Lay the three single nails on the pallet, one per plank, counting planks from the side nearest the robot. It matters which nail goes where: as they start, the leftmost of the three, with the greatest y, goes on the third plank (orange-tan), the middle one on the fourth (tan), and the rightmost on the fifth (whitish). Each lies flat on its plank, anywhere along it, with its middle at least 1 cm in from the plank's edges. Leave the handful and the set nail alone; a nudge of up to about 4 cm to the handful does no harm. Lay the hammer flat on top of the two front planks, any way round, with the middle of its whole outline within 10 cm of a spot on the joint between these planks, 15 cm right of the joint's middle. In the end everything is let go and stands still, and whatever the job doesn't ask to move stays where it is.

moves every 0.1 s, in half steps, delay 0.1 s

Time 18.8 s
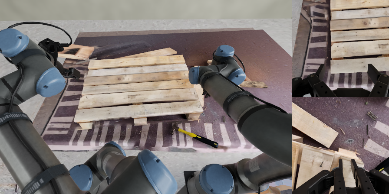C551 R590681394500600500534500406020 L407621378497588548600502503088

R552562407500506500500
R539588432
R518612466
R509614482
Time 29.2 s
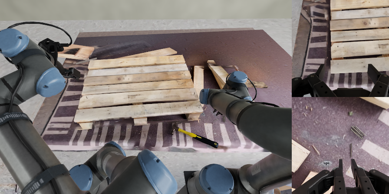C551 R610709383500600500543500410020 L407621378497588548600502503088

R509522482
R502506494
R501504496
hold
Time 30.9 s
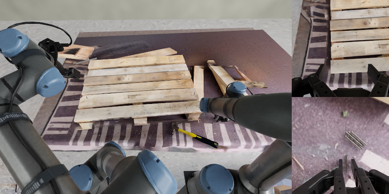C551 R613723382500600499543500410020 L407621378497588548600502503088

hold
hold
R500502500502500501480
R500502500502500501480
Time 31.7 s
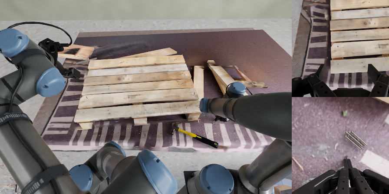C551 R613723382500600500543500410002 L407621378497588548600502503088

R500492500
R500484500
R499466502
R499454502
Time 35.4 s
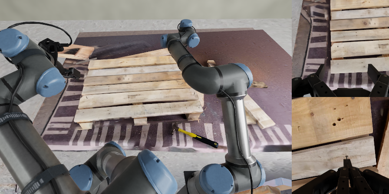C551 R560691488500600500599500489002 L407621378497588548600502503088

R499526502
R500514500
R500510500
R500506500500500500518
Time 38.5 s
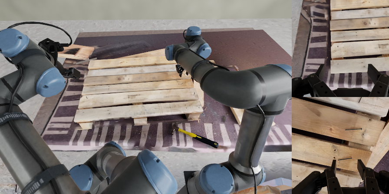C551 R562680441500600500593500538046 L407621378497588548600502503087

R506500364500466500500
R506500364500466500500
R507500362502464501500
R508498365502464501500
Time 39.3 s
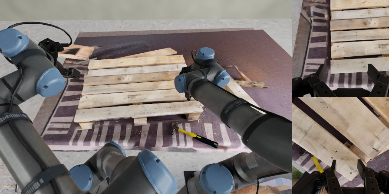C551 R565680390500600500567500574046 L407621378497588548600502503087

R509500363500464500500
R508512367500464500500
R508522367500466500500
R506556393500476500500
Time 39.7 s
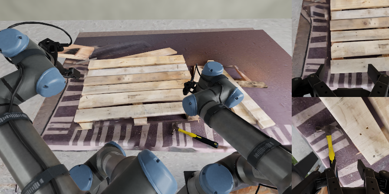C551 R566682365500600500549500587046 L407621378497588548600502503087

R503584418500486500500
R502606459
R500608479
R501592496
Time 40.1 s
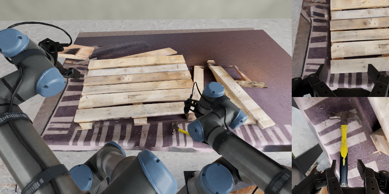C551 R567699354500600500544500590046 L407621378497588548600502503087

R501576498
R500546500
R501528498
R501510498
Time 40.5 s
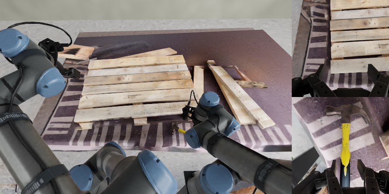C551 R567709354500600500544500590046 L407621378497588548600502503087

R502504501
R502502501
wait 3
R502510499
R505520497
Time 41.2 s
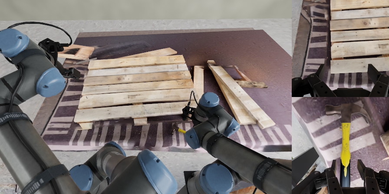C551 R567710354500600500544500590046 L407621378497588548600502503087

R507540496
R509552496
R507554498
R502548499
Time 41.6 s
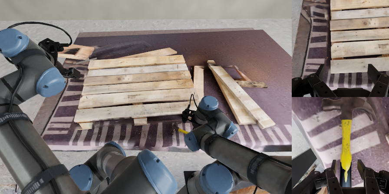C551 R568718354500600500544500590046 L407621378497588548600502503087

R501532498
R501520498
R500508500
R500504500
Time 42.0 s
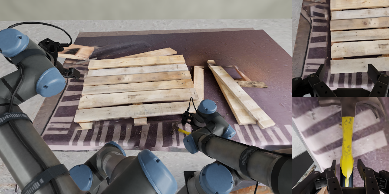C551 R568723353500600500544500590046 L407621378497588548600502503087

R500500500500500500460
R501500498500500500460
R501500498500500500460
R501500498501500498471
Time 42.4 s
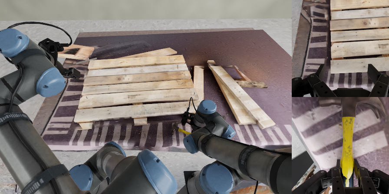C551 R568722353499600500544500590029 L407621378497588548600502503087

R500500500501500498472
R500502500500500500472
hold
hold
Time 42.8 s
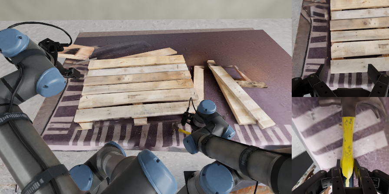C551 R568723354500600500544500590029 L407621378497588548600502503087

R500500500
R500500500
hold
hold
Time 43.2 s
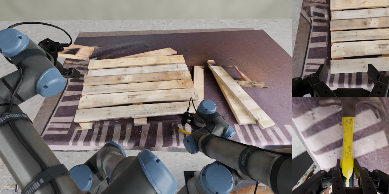C551 R568722353500600500544500590029 L407621378497588548600502503087

hold
hold
R500490500
R500478500
R499456496500488500490
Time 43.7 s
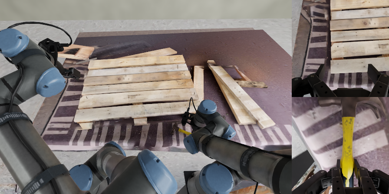C551 R568721353500600500544500590029 L407621378497588548600502503087

R501444490500478500490
R500442487500472500490
R499450489500476500490
R499472496500486500490
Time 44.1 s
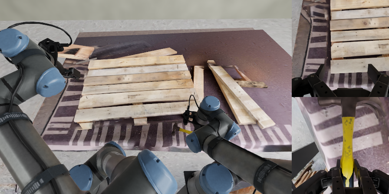C551 R568711351500600500530500595029 L407621378497588548600502503087

R500488500
hold
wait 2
R498488499
R499476496
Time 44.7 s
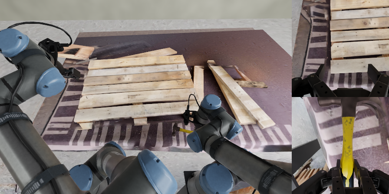C551 R568709351500600500528500596029 L407621378497588548600502503087

R501450490
R502434486
R492406493
R481392501
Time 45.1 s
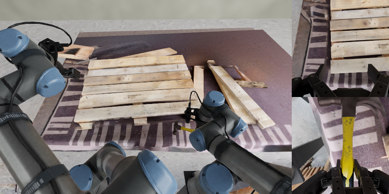C551 R568698349500600500528500596029 L407621378497588548600502503087

R452408536
R430438567
R413476591
R411490597
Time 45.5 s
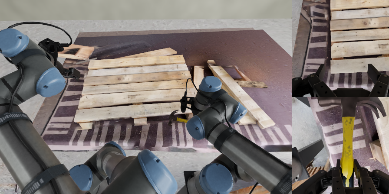C551 R557684359500600500528500596029 L407621378497588548600502503087

R411502599
R410500601
R410500601
R410500601
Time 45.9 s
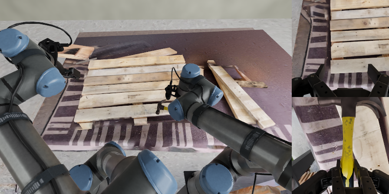C551 R541685378500600500528500596029 L407621378497588548600502503087

R413502598
R416502594
R429512579
R441522566
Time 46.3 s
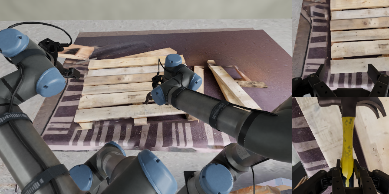C551 R524686396500600500528500596029 L407621378497588548600502503087

R464536537
R479540521
R494532505
R498522499
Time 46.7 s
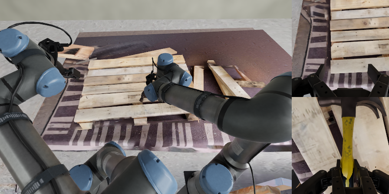C551 R520691401500600500528500596029 L407621378497588548600502503087

R501510498
R501506498
R501502498500502500526
R501502498500502500526
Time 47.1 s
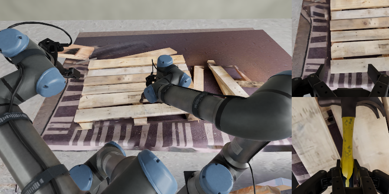C551 R520693400500600500528500596032 L407621378497588548600502503087

R501502498500500500526
R501502498500500500519
R501502498500500500506
hold
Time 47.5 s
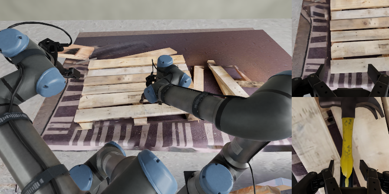C551 R520693400500600500529500596055 L407621378497588548600502503087

hold
hold
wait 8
R500488500500500500533
R500478500500500500533
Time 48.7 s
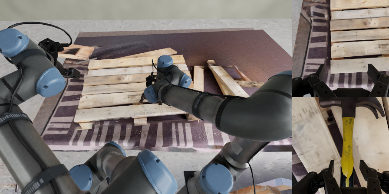C551 R521693400500600500529500596056 L407621378497588548600502503087

R499450502500500500532
R499432502500500500519
R504404516500500500506
R511392526
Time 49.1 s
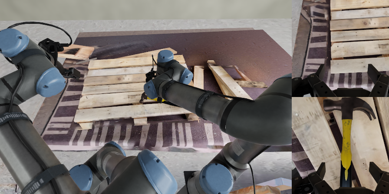C551 R521681400500600500529500596088 L407621378497588548600502503087

R522390554
R531398572
R538410590
R540416593
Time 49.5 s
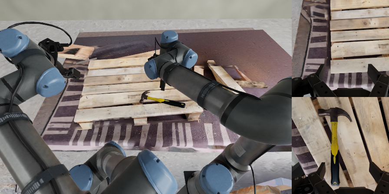C551 R526662412500600500529500596088 L407621378497588548600502503087

R537426588
R533430580
R528446562
R521458550
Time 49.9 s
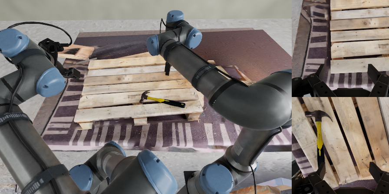C551 R532648428500600500529500596088 L407621378497588548600502503087

R512478529
R507486519
R504496507
R503498505
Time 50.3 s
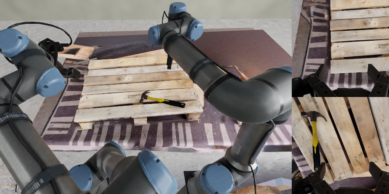C551 R534645431500600500529500596088 L407621378497588548600502503087

hold
hold
hold
hold
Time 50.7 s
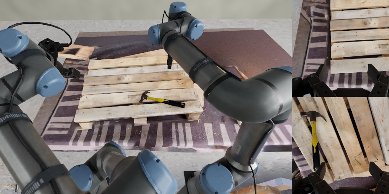C551 R534645432500600500529500596088 L407621378497588548600502503087

hold
hold
hold
hold
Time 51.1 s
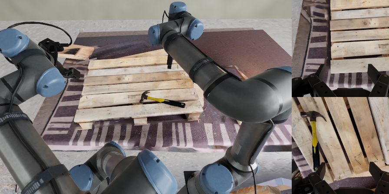C551 R534645432500600500529500596088 L407621378497588548600502503087

hold
hold
hold
hold
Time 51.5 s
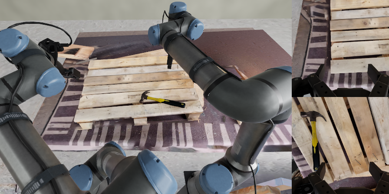C551 R534645432500600500529500596088 L407621378497588548600502503087

done
